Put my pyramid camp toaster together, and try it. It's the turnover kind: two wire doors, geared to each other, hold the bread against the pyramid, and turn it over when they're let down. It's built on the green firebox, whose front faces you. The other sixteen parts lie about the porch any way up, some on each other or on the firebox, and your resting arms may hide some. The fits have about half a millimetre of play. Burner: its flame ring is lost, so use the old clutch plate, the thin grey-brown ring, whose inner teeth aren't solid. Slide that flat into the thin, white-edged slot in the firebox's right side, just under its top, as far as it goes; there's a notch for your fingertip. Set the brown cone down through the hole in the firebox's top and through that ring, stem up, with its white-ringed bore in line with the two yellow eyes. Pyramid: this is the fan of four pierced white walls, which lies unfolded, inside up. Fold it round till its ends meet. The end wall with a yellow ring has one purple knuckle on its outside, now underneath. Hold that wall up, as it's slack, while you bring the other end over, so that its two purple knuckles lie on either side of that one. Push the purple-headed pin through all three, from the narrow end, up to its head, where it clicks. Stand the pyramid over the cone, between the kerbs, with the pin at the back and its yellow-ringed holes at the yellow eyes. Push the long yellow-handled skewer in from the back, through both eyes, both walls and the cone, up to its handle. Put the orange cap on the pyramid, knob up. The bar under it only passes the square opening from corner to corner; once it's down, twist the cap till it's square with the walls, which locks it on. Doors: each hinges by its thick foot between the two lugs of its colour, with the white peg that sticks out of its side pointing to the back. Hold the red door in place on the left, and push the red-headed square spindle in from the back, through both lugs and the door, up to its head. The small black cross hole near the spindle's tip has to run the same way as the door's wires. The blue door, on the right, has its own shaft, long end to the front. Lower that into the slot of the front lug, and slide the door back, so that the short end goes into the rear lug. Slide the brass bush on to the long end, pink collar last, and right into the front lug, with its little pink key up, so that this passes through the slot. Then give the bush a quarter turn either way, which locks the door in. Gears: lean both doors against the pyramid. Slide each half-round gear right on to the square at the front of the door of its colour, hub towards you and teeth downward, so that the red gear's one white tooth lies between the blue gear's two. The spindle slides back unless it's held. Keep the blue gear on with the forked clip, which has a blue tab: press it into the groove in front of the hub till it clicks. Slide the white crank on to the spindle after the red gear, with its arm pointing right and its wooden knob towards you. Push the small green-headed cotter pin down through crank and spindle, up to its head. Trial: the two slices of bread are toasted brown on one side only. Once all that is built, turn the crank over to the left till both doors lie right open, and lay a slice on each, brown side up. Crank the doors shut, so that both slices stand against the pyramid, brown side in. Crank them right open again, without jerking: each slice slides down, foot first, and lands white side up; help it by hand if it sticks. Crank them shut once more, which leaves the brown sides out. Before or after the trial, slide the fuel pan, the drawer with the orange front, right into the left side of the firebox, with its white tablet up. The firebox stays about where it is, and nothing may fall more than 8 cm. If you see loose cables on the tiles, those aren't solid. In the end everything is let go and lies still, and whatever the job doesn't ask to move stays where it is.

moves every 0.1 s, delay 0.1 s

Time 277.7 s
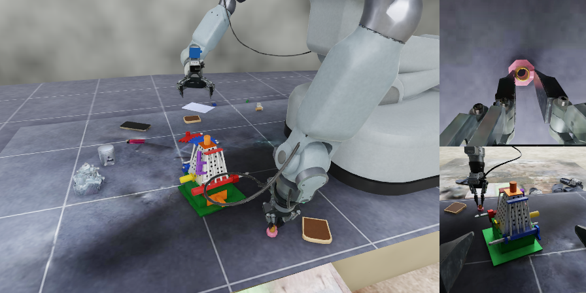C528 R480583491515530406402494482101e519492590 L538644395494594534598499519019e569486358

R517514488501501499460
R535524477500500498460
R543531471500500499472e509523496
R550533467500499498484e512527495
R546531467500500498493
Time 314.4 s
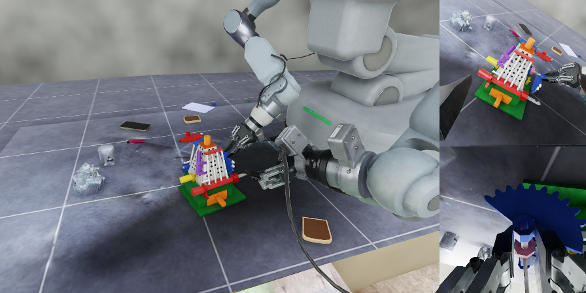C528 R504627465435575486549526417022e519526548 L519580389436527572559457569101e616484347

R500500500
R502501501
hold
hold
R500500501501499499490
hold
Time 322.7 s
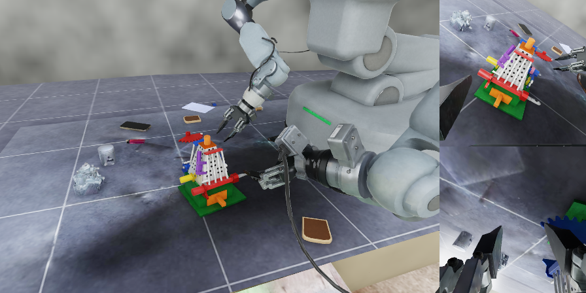C528 R499618492441580493560538430049e517512570 L519580389436527572559457569101e616484347

R503498563511492494500
R502498562511493495500
R502499562510493495500e501460529
R503499563510492494500e502459528
R501498564511492494500
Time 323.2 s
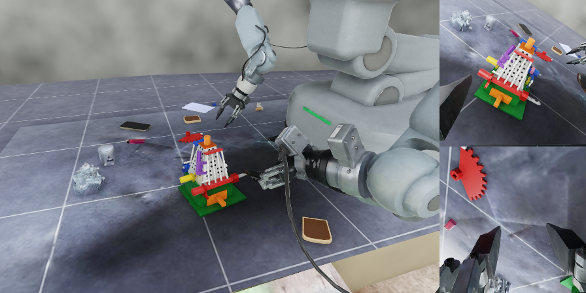C528 R498617524449586500572543447049e518493588 L519580389436527572559457569101e616484347

R502499565511492494500
R502500564510492494500
R502501565510493493500
R501501567510493493500
R500501568510493494500e516470517
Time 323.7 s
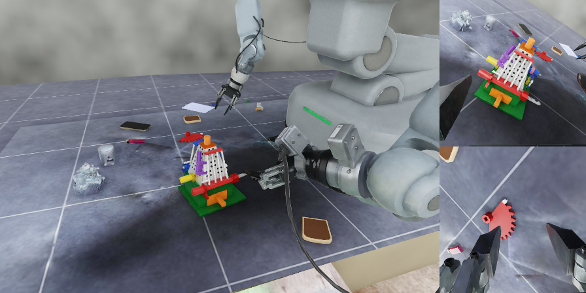C528 R497617554457590508584543466049e526476601 L519580389436527572559457569101e616484347

R501502568510493493500e515473514
R500502567509492493500
R499503569509493493500
R501504570510493493500
R499505568509493493500
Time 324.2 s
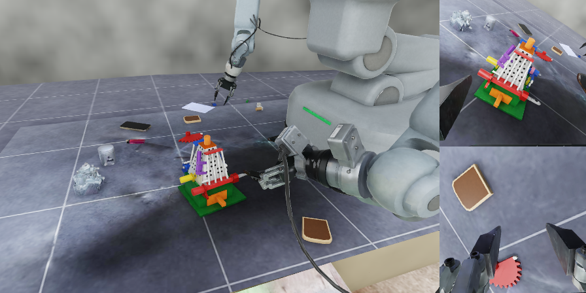C528 R496618586467593516592536486049e534466608 L519580389436527572559457569101e616484347

R500506568508493492500
R499507569508493492500
R500508569509493493500e492497496
R500509569509493492500e482499491
R500510568508492491500
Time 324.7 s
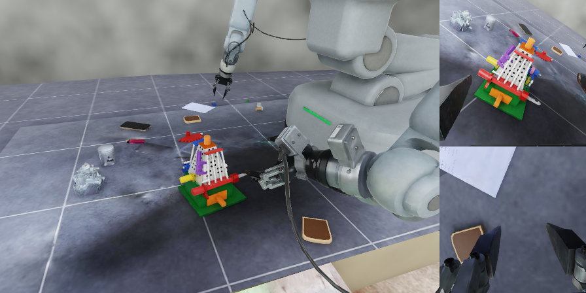C528 R495622617477594524597523503049e534464607 L519580389436527572559457569101e616484347

R499511567508492492500
R502514567508492492500e464515476
R503513557506493493500e465518475
R500509550506493494500
R503506535505496496500
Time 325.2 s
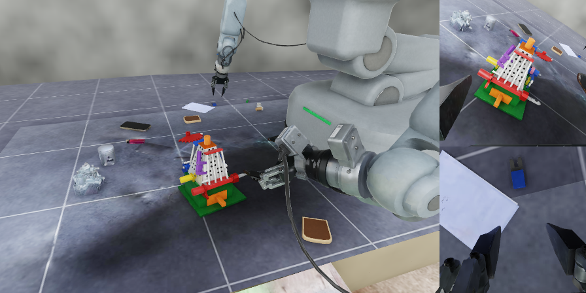C528 R493628643484594530598511518049e522469599 L519580389436527572559457569101e616484347

R503504523503498497500
R503502510e492506493
R502500506e494502494
R503500503
R503500503
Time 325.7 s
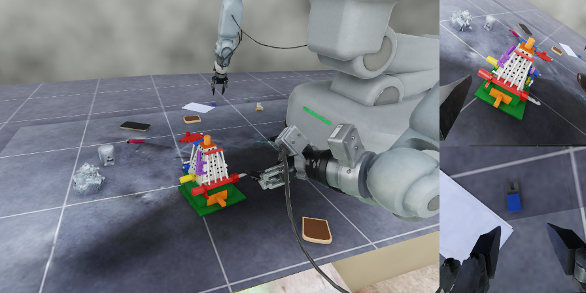C528 R494629648486594532598508520049e518473596 L519580389436527572559457569101e616484347

R502500502
R502500502
R502500502
R502500502
R503500502
R502500501
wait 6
R494511507507498499487
R487521514514497498487
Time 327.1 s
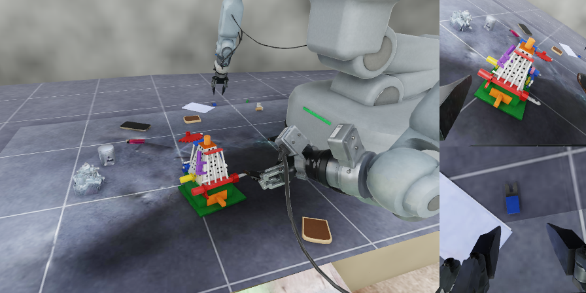C528 R494630651487592536598506520046e517476594 L519580389436527572559457569101e616484347

R485522510513496498490
R490515511510497499500
R497506510506499499500
R499502504
hold
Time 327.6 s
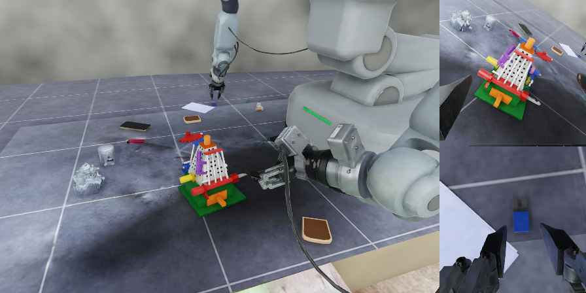C528 R489637654486587548597501525037e513488586 L519580389436527572559457569101e616484347

hold
hold
R500509500
R500515500
R500516500
R500512502
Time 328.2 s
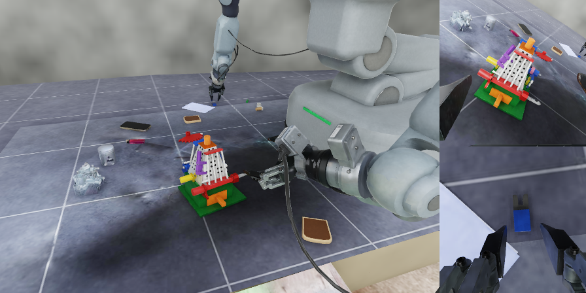C528 R489642653487586548597501524037e514492584 L519580389436527572559457569101e616484347

R500507502
R499506502
R499506504
R499506504
R499504503
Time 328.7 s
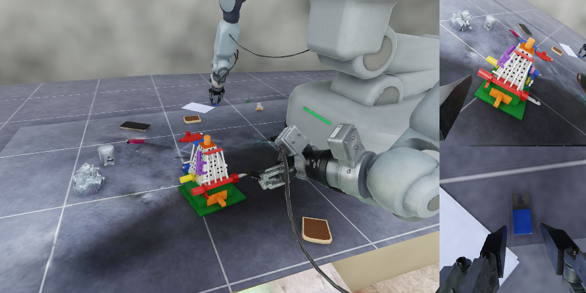C528 R489645655487586549597501525037e515498583 L519580389436527572559457569101e616484347

R499504503
R499506503
R499505503
R499502501500500500464
R500500500
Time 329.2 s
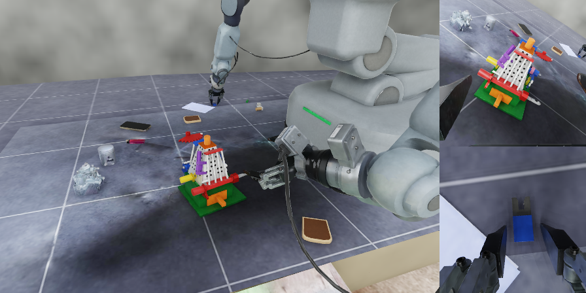C528 R488646656487586549597501524031e516500582 L519580389436527572559457569101e616484347

R500500500500500500512
R500500500500500500518
R500500499500500500516
R500500499500500500505
hold
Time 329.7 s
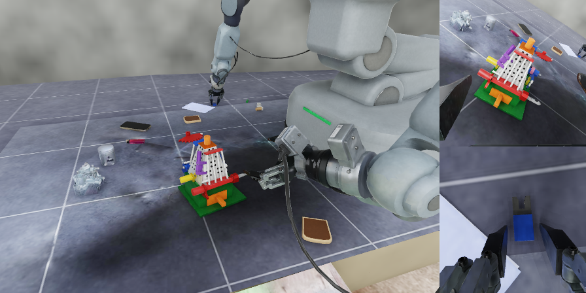C528 R488647656487586549597501524036e516499582 L519580389436527572559457569101e616484347

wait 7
R502493496
R503487491
R503478493
R503473496
R502481499
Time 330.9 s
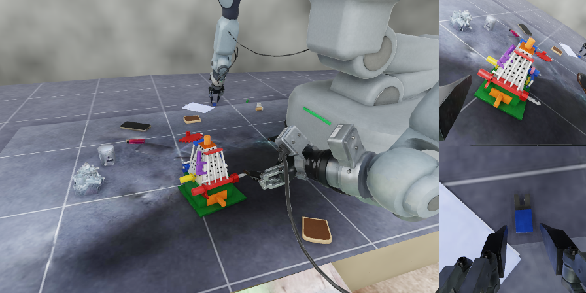C528 R488638654486586549597501525036e513492584 L519580389436527572559457569101e616484347

R503495498
R502501498
hold
hold
R500508501
R500515501499500499500
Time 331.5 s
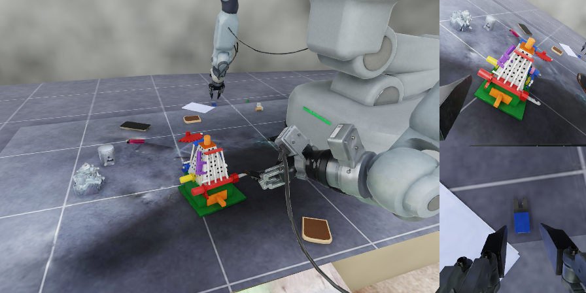C528 R489638654487586549597501524036e513489585 L519580389436527572559457569101e616484347

R499517500
R497512502
R499507502
R499505503
R499505504
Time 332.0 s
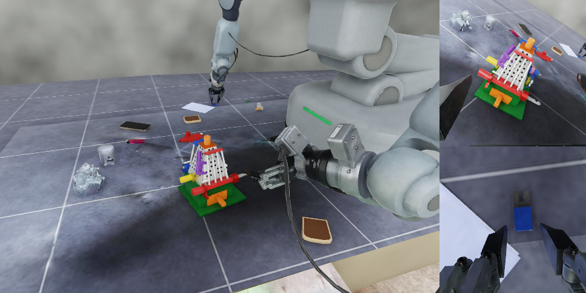C528 R489644654487587548597501524036e514496583 L519580389436527572559457569101e616484347

R499507504
R499505503
R499504504
R499505504
R499505503
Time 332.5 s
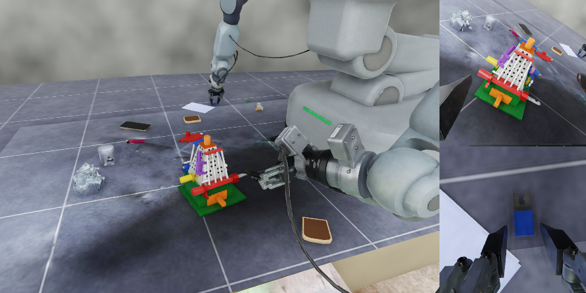C528 R488646655487587548597501524036e516499582 L519580389436527572559457569101e616484347

R499502502500500500464
R500501500500500500464
R500501499500500500476
R500501499500500500482
R500501499500500500482
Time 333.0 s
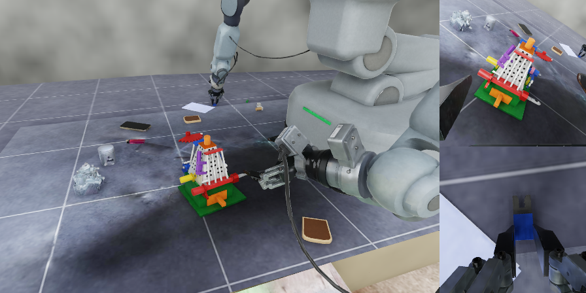C528 R488647656487587548597501525019e516500582 L519580389436527572559457569101e616484347

R500501499499500500482
hold
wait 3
R501494499
R501487499
R500480498500501501490
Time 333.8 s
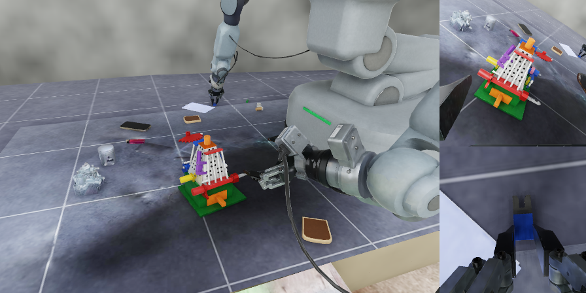C528 R488645655487587548597501525019e516496584 L519580389436527572559457569101e616484347

R501477495500501502490
R503474472495504506490
R505471452490508510490
R507473438487510511490
R508475434487509511490
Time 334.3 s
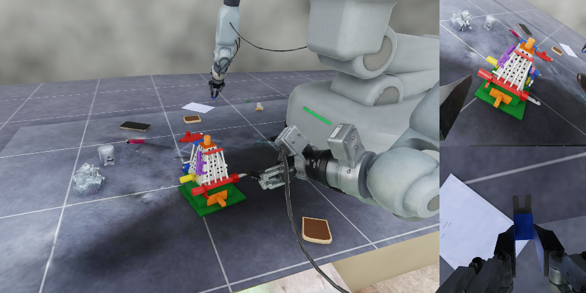C528 R488630642479589541598516515019e516477592 L519580389436527572559457569101e616484347

R507479433486509510490e518464521
R507482432485509510490e520473518
R505484433485509511490
R507486434485510510490
R506489433485510509490
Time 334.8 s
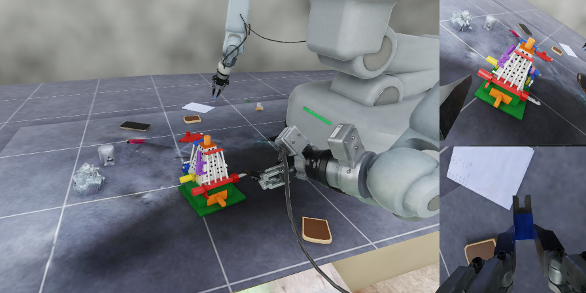C528 R491621610467592523593535493019e526464602 L519580389436527572559457569101e616484347

R503490431484510510490
R504492431484510509490
R508495433483509507490
R506497432483509507490
R506498434483509507490e480513487
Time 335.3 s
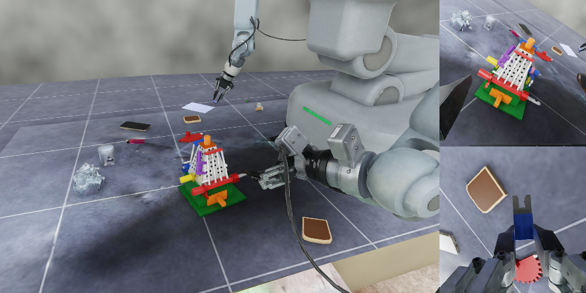C528 R492617577454589504583544465019e528465604 L519580389436527572559457569101e616484347

R507499432482508506490
R508500435483508505490
R507500435482508504490
R507501434482508504490
R507501436482508503490
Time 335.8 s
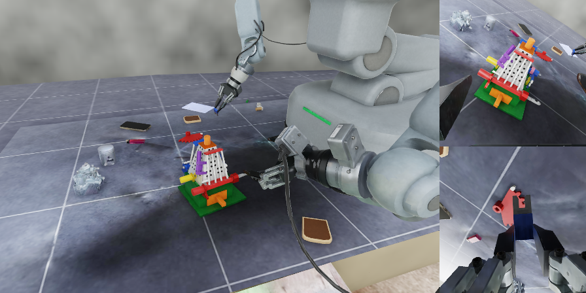C528 R493616547445582486572538442019e520474596 L519580389436527572559457569101e616484347

R507501434481507503490
R505500436481507503490e484531473
R505500437481507502490e487533473
R504500438482506501490
R504500439482506501490
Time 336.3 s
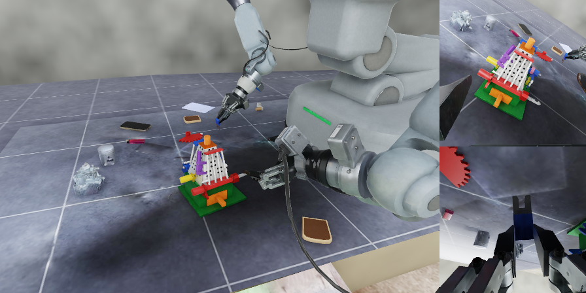C528 R497616510438570465561515422019e513492583 L519580389436527572559457569101e616484347

R503498438481506501490
R503497439481506500490e511537485
R502496440481505500490e516535489
R502494442481505500490
R502495450484503499490
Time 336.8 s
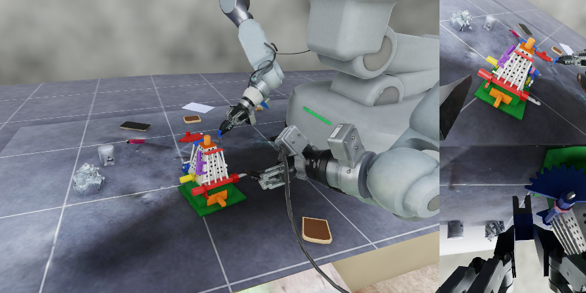C528 R499613479434555449552486416019e516508575 L519580389436527572559457569101e616484347

R502495459487502499490
R499498476492502500490e522520504
R500499485495502500490e519515506
R499501495
hold
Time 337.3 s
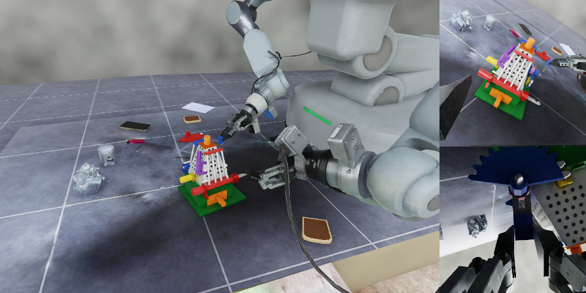C528 R500612466433548444550473417019e522517572 L519580389436527572559457569101e616484347

hold
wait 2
R499503500
R498505500
R498507500e513506507
R500507500e518509509
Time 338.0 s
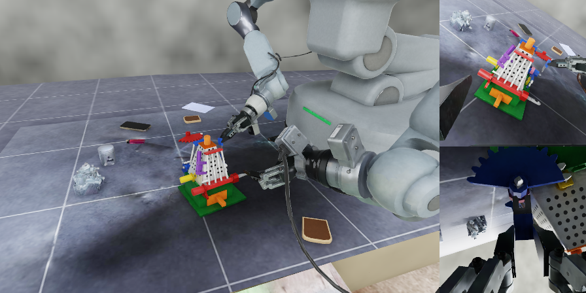C528 R499613465433548443551473418019e524519572 L519580389436527572559457569101e616484347

R501508502
R499505502
R498503499e515506507
R497504497e519508508
R499507501
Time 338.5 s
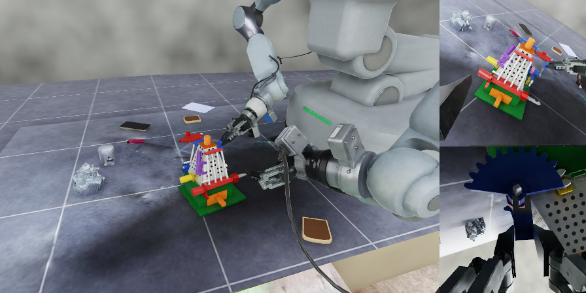C528 R499616464433548443550473418019e531522575 L519580389436527572559457569101e616484347

R499508501501500499490
R502508499e514507504
R501506500e518508506
R502506501
R502507500
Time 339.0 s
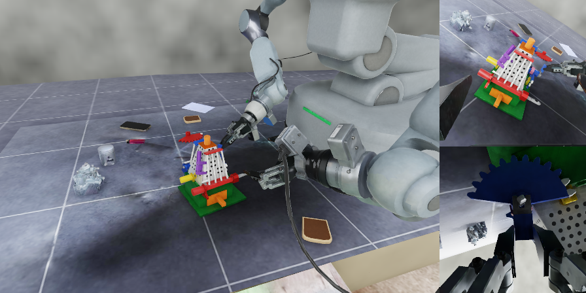C528 R499619464433549444550474418019e537525577 L519580389436527572559457569101e616484347

R502507499
R501504500e512505502
R501503500e512504503
R500500500
hold
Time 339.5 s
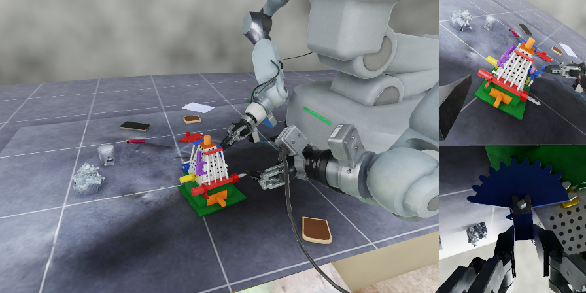C528 R499620464433549444550474418019e540527577 L519580389436527572559457569101e616484347

hold
hold
hold
R500501500500500500514
R500501500500500500508
R501500500500500500506
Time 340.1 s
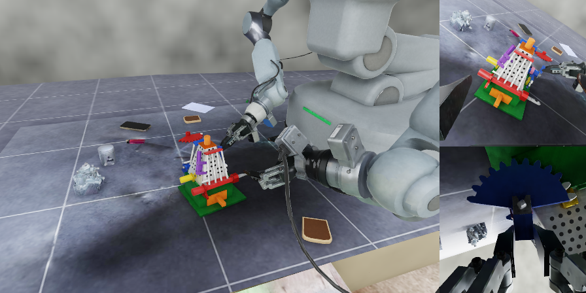C528 R499620464433549444550474418027e540527577 L519580389436527572559457569101e616484347

R501500500
hold
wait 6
R504497504
R508494508
R513491514
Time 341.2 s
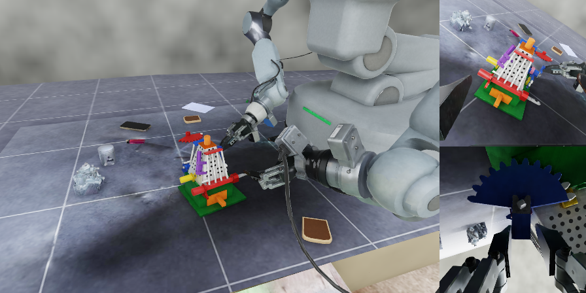C528 R501619465433549444550474418027e540525579 L519580389436527572559457569101e616484347

R515489517e516492521
R500495533504498499500e510481529
R483503548507496498500
R468501557508496499512
R468498554508495499512
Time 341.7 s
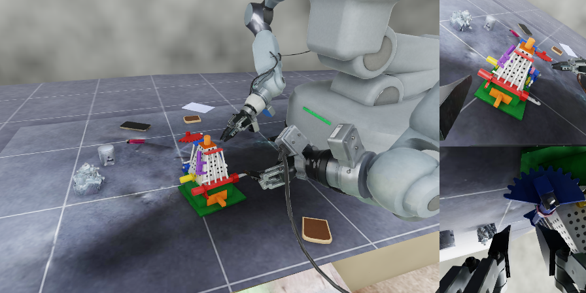C528 R498618484437555445554479418029e542515591 L519580389436527572559457569101e616484347

R469496553508495499508
R469496554508495499500
R469497554508495499500
R468499554508494498500
R467502557508494498500
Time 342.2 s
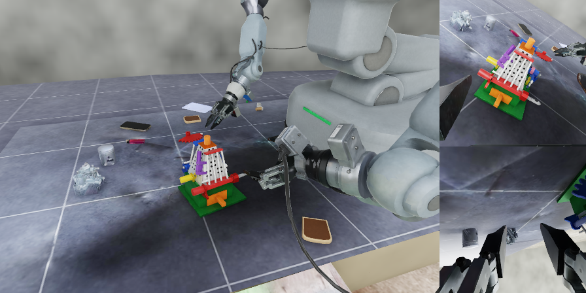C528 R484618510445565447562488422037e538497602 L519580389436527572559457569101e616484347

R466504557508495499500
R468512557508495499500
R468518556508495499500e490492498
R469525554508496499500e488501493
R472530551508496499500
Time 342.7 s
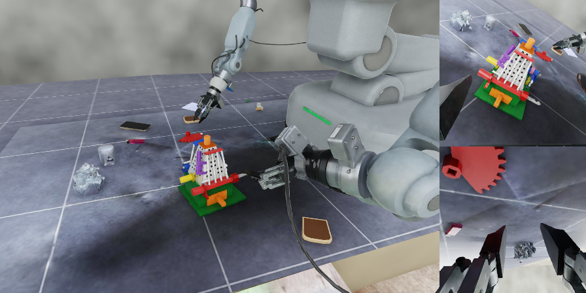C528 R469625536452573451569496428037e536490603 L519580389436527572559457569101e616484347

R480530539506496499500
R483527533505497500500
R488518522503498500500
R492512516
R496505508
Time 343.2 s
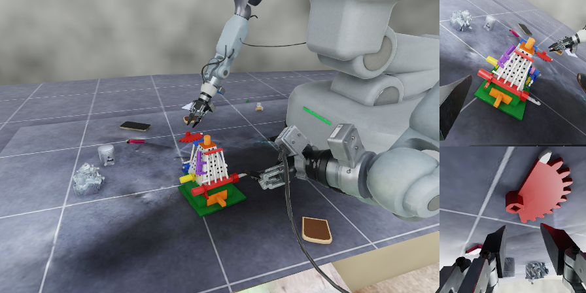C528 R462636549456576453572500431037e533496599 L519580389436527572559457569101e616484347

R498502503
hold
hold
R500508499
R499514498
R500516499501500499500
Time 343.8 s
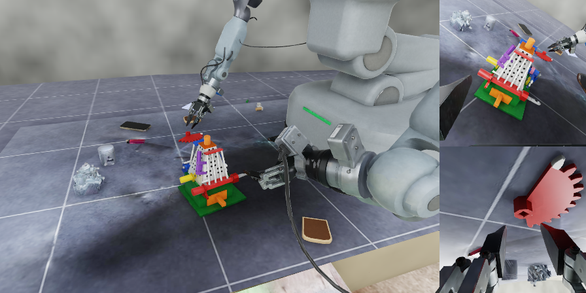C528 R462639549456576453573500431037e532498597 L519580389436527572559457569101e616484347

R499512502
R498509500
R498507499
R497507498
R498504500
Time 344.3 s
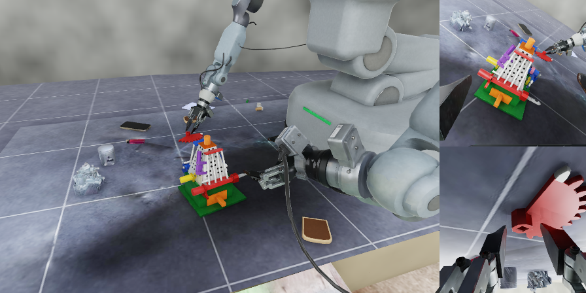C528 R461643548456577454573500431037e531503594 L519580389436527572559457569101e616484347

R498504499
R497505498
R497504498
R498502500500500500463
R498500501500500500463
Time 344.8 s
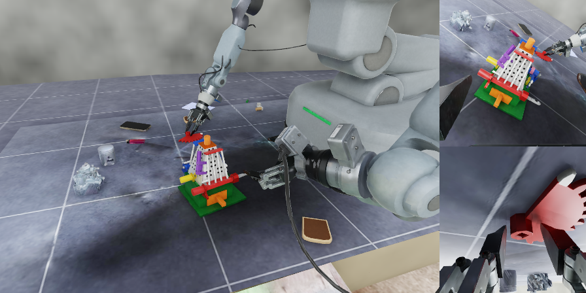C528 R460646547456577454573500431026e531505592 L519580389436527572559457569101e616484347

R499500500500500500474
R499500500500500500479
R499500500500500500479
R499500500500500500479
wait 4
R500492500 L492508504499500497460
R500485500 L484517507497500494460
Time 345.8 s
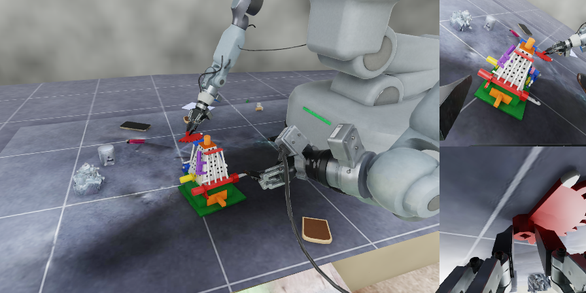C528 R460645547456577454573500431022e531503593 L518581389436529571558456569092e614486348

R502478497498501499490 L470529515496501491460
R505476493496502498490 L462538518495501487460
R515475486488507495490 L458542520494501486460
R523474480482511493490 L458541518494500487460
R532478478481512490490 L459542517493500487468e460526517
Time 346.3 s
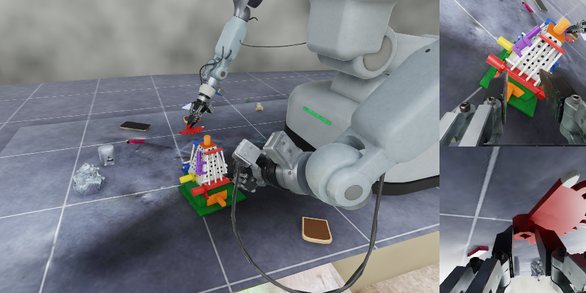C528 R465634544456573447565485425022e534496599 L500600399445548569548450572019e598494352

R532478476481512489490 L459543517493500486482e458527522
R530479474482513487490 L456540515494499487500
R530482474483515484490 L459540514493499488500
R529484472484516482490 L465533508493498490500
R529485471485515481490 L473528506494498492500
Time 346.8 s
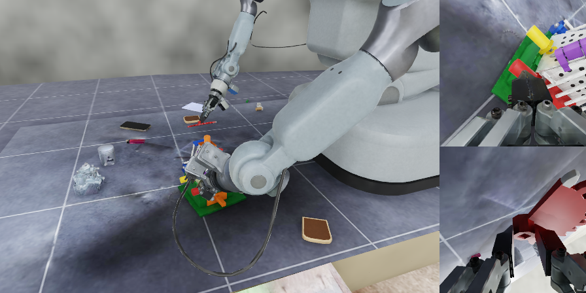C528 R480625533458567438533448421022e538492604 L481620409459566563536448578000e577505363

R528486470485515480490e500491503 L482520501496499494500
R526487471486515479490e499492502 L488512500498499496500
R526489471488514478490 L494506496
R524490471488515477490 L498502496
R522491470489514476490
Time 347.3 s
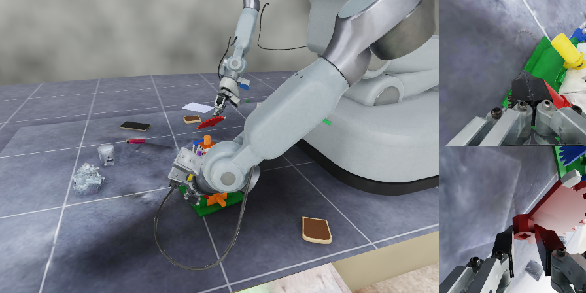C528 R492620520466567434486427434022e539489605 L476626409462571560531449580000e568509371

R522493471490513476490
R519494471490513476490
R518495470491512476490
R518496470491512475490
R517495469490513475490
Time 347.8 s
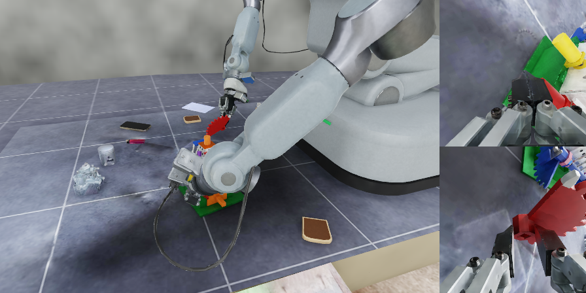C528 R503619506481568430438436455022e539491604 L476626409462571560531449580000e568509371

R517496469491513476490
R517497470491512476490e491510491
R517498469490512476490e491512490
R516501470491512476490
R517502471491513476490
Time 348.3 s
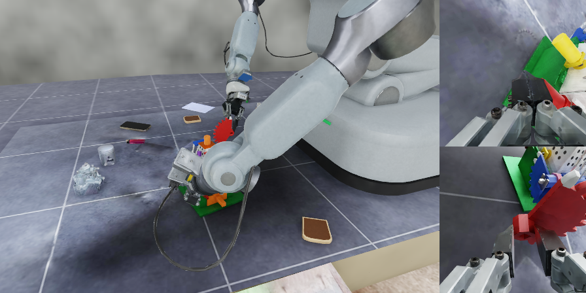C528 R512617490492562422407467483022e536498600 L476626409462571560531449580000e568509371

R516502470491514476490
R515503470490514476490
R514503470490514477490
R512505472491515477490
R512504471490515478490
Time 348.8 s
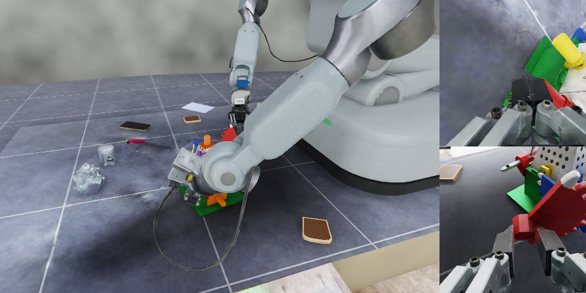C528 R520618474495551414401510512022e537509593 L476626409462571560531449580000e568509371

R511505470490516478490
R511506471490516478490e506524482
R509506472490516479490e507523482
R510507473491516479490
R509507474491515480490
